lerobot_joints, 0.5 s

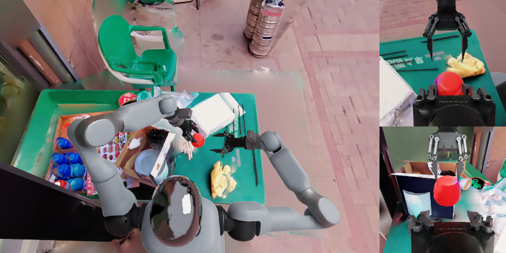R joints -39 17 -2 112 52 -19 -57, 395 -129 300, 15 88 -45, 98 -17 -1, 80. L joints 105 76 -61 -98 -97 8 48, 409 -51 331, -9 -49 -87, -98 18 0, 52. Camera -83 -46 1417, 45 3 -89, 4 -100 -1
{"right_j1.pos": -38.8, "right_j2.pos": 16.8, "right_j3.pos": -2.2, "right_j4.pos": 111.6, "right_j5.pos": 51.8, "right_j6.pos": -18.8, "right_j7.pos": -56.6, "right_grip.pos": 78, "left_j1.pos": 105.4, "left_j2.pos": 76.2, "left_j3.pos": -61.1, "left_j4.pos": -98.3, "left_j5.pos": -96.8, "left_j6.pos": 7.8, "left_j7.pos": 47.8, "left_grip.pos": 51}

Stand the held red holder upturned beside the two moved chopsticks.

{"right_j1.pos": -37.2, "right_j2.pos": 20.4, "right_j3.pos": -3.1, "right_j4.pos": 112.1, "right_j5.pos": 49.9, "right_j6.pos": -21.6, "right_j7.pos": -55.1, "right_grip.pos": 79, "left_j1.pos": 105.5, "left_j2.pos": 76.0, "left_j3.pos": -61.2, "left_j4.pos": -97.9, "left_j5.pos": -96.8, "left_j6.pos": 7.7, "left_j7.pos": 48.0, "left_grip.pos": 11}
